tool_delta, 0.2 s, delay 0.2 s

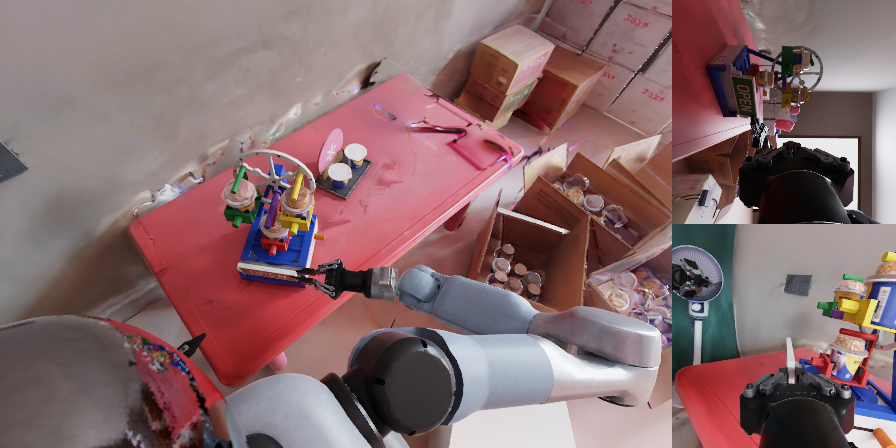R -98 779 369, -98 13 18, 15 -20 97, 11. L -250 672 189, 70 0 72, 0 -100 0, 0. Camera 883, 0 83 55, 100 0 0

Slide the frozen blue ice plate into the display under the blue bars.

R493511500500500500489 L500500500500500500500
